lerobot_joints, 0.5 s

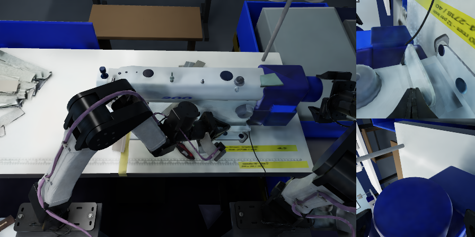R joints -44 81 50 -27 -42 56, 313 -432 173, 76 20 -62, -64 5 -77, 89. L joints -56 129 54 57 17 95, 259 -183 62, 27 -91 -30, -9 28 -96, 0. Camera -134 -1 758, 52 -4 -85, -2 -100 4
{"right_j1.pos": -44.3, "right_j2.pos": 80.7, "right_j3.pos": 50.3, "right_j4.pos": -26.6, "right_j5.pos": -42.2, "right_j6.pos": 56.2, "right_grip.pos": 99, "left_j1.pos": -55.8, "left_j2.pos": 129.3, "left_j3.pos": 54.3, "left_j4.pos": 56.8, "left_j5.pos": 16.7, "left_j6.pos": 95.2, "left_grip.pos": 0}

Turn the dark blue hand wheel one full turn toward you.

{"right_j1.pos": -35.9, "right_j2.pos": 93.6, "right_j3.pos": 75.8, "right_j4.pos": -60.7, "right_j5.pos": -23.4, "right_j6.pos": 55.7, "right_grip.pos": 100, "left_j1.pos": -55.9, "left_j2.pos": 129.0, "left_j3.pos": 54.2, "left_j4.pos": 54.8, "left_j5.pos": 16.6, "left_j6.pos": 95.1, "left_grip.pos": 0}
